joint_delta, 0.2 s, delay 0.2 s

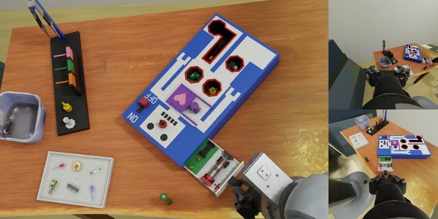R joints -1 23 -85 119 65 -25 11, 332 -156 25, 31 40 -86, 78 -62 0, 14. L joints 128 -71 -73 -136 -27 30 32, 306 332 190, 78 -24 -57, -30 -95 -1, 102. Camera 152 -199 850, 36 21 -91, 8 -98 -19

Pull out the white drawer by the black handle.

R513488480506496507497486
